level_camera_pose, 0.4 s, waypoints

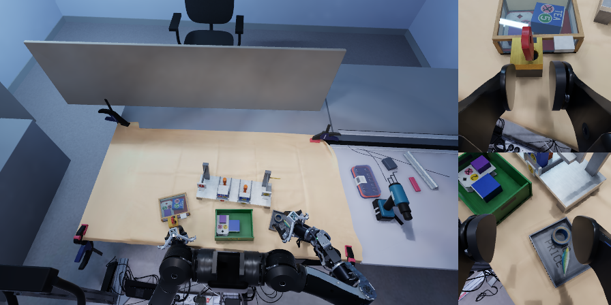R 235 1089 376, -60 52 60, 71 0 70, 75. L -234 1179 363, -24 39 89, 96 -1 26, 33. Camera 1255, 1 83 55, 100 -1 0
R559772344440552560571500570075 L442795341476539589596499526033

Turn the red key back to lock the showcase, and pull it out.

R559772344440553561571500570076 L441794341475539589596500528032
